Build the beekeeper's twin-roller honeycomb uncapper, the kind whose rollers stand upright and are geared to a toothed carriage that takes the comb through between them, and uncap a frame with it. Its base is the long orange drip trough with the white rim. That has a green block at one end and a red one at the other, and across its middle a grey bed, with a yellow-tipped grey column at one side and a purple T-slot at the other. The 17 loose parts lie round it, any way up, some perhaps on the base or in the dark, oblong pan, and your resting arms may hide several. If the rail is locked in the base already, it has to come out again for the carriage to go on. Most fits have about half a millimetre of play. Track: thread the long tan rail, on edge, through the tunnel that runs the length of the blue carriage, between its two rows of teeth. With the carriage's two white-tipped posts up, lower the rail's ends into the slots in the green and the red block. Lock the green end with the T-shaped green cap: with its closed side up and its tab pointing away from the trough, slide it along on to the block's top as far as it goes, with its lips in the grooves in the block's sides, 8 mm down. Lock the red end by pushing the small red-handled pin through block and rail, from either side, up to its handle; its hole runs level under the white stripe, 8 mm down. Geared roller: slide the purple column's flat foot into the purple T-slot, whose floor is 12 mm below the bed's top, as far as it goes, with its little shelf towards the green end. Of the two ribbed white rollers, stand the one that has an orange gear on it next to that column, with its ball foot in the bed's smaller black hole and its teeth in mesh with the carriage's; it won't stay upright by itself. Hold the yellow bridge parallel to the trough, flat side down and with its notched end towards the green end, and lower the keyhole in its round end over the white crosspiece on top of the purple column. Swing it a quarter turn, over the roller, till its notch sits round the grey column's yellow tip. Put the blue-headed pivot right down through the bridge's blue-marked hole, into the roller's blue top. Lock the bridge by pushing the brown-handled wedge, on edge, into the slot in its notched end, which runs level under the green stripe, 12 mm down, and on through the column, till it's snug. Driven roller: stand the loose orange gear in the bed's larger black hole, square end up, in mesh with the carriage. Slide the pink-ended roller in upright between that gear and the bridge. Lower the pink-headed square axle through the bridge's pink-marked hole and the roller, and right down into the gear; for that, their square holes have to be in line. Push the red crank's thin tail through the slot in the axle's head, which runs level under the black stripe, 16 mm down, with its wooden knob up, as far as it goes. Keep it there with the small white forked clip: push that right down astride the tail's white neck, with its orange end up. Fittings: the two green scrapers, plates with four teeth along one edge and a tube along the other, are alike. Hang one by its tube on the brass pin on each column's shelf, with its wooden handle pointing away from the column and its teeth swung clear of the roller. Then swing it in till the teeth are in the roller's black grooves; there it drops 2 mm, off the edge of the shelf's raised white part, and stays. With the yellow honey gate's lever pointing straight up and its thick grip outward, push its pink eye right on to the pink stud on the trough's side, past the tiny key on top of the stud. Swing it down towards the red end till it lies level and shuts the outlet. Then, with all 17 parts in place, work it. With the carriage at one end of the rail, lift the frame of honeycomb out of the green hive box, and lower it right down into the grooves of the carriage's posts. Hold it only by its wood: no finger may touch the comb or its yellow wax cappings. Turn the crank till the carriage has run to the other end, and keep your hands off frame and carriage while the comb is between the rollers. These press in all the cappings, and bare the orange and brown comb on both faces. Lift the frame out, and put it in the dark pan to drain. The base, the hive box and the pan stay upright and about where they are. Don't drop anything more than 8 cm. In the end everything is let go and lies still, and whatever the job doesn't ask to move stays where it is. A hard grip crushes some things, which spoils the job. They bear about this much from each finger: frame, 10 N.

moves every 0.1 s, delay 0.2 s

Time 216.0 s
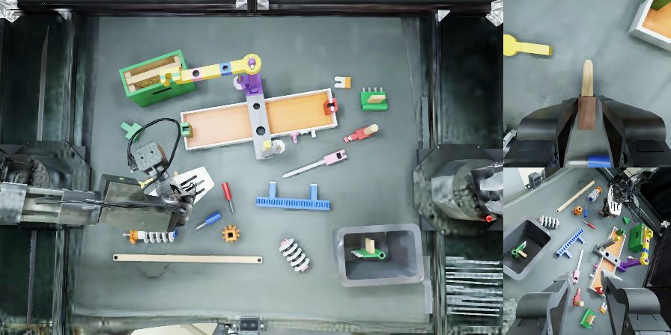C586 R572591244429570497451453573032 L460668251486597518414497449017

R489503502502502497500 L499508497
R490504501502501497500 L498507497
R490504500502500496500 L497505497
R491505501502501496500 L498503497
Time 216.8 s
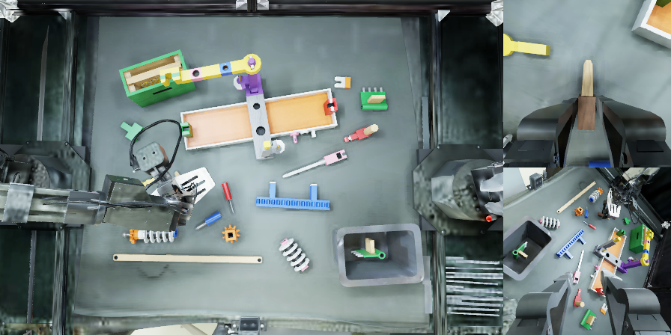C586 R572591244429570497451453573032 L460670251486597518414497449017

R490504501502501497500 L499502497
R490504501502501496500 L499502498
R491505502501502496500 L499502498
R491505502501502496500 L499501498
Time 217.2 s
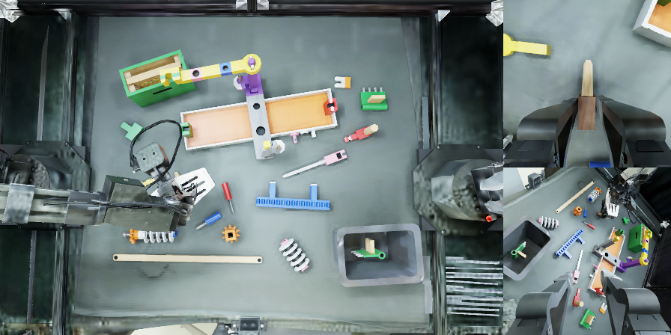C586 R571591245428570498451452573032 L460670251486597519414497449017

R490504502501502496500 L499501498
R490504502502502497500 L499501498
R490504502502502497500 L499501498
R490504501502501497500 L499501498
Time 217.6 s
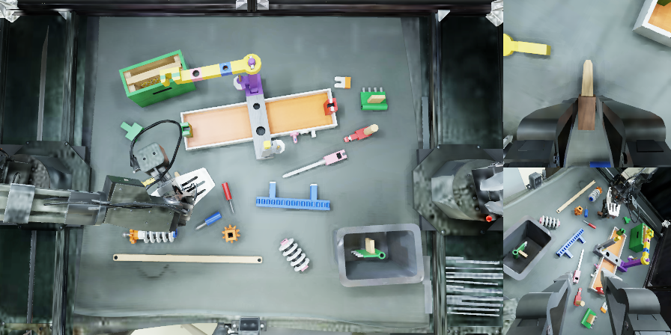C586 R572591245429570498452453574032 L460670251486597519414497449017

R490504501502501496500 L499501498
R491505502501501496500 L499501498
R491505501501502496500
R490504503501503497500
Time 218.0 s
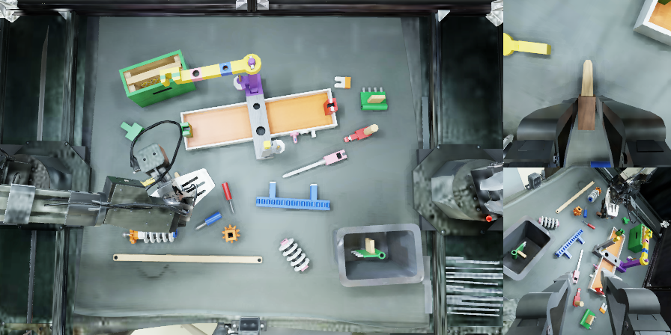C586 R572591244429570497450452572032 L460671250486597519413497450017

R490504501501501497500
R490504501502501496500
R490504502502502496500
R490504502502502496500
